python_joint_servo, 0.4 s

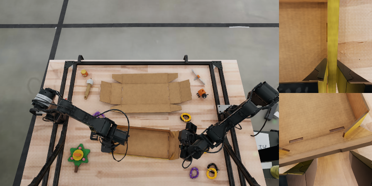R joints 39 90 32 -6 26 52, -128 -184 30, 10 60 -80, 95 -30 -11, 41. L joints -19 107 62 -44 1 75, -109 168 24, -1 -1 -100, 9 100 -1, 8. Camera -301 6 1047, 41 1 -91, 0 -100 -1
right.servo_j([0.685, 1.567, 0.554, -0.106, 0.456, 0.914])
right.gripper.move(0.041)
left.servo_j([-0.339, 1.872, 1.081, -0.776, 0.012, 1.311])
left.gripper.move(0.008)

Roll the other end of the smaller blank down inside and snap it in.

right.servo_j([0.626, 1.574, 0.624, -0.231, 0.390, 1.167])
right.gripper.move(0.060)
left.servo_j([-0.339, 1.872, 1.081, -0.775, 0.012, 1.310])
left.gripper.move(0.000)
